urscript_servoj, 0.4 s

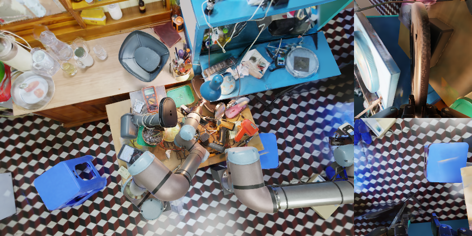R joints -7 -102 93 -89 -78 -85, 133 -716 400, 20 -16 -97, 20 97 -12, 37. L joints 34 -63 120 -203 -75 -81, 549 -180 165, 68 -51 -53, -20 56 -80, 10. Camera 258 53 1395, 17 -4 -98, -25 -97 0
servoj([-0.1275, -1.7768, 1.6282, -1.5592, -1.3589, -1.4799]) # right
rq_move(146) # right
servoj([0.5983, -1.1033, 2.0994, -3.5498, -1.3038, -1.4052]) # left
rq_move(225) # left

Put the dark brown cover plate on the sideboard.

rq_move(143) # right
servoj([0.5293, -1.1203, 2.1812, -3.6559, -1.1716, -1.4501]) # left
rq_move(255) # left
